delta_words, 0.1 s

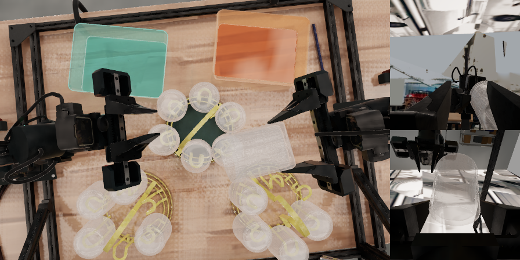R 132 414 -5, -95 -14 -26, 25 9 -96, 70. L -60 401 27, 83 -55 10, 12 0 -99, 29. Camera 799, 1 100 4, 100 -1 0

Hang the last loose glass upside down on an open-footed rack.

R right 18 down 4 near 14 tipaway 4 ccw 4 tipright 8 close 13 L left 7 down 2 near 2 cw 1 open 1
